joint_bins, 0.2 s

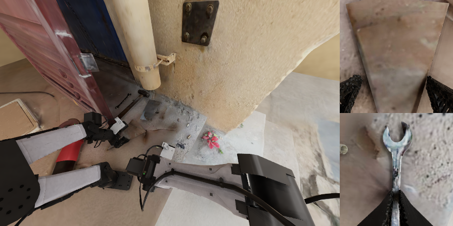R joints 84 121 84 -53 17 98, 93 65 312, 30 -3 -95, -26 -97 -5, 11. L joints 25 75 28 -30 22 59, 221 345 311, 34 -26 -90, -61 -79 0, 94. Camera 24 6 865, 58 10 -81, 10 -99 -5

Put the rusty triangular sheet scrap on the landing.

128 128 127 128 128 128 0 128 128 128 128 128 128 251
